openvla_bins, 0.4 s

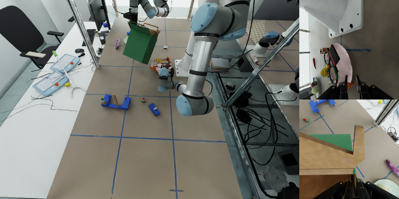R -162 -671 1302, -10 69 72, -79 -49 36, 4. L 124 -277 1319, 4 -21 98, -4 98 21, 26. Camera 996, 1 -56 -83

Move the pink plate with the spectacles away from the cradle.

119 138 133 141 172 141 0 128 128 128 128 128 128 77
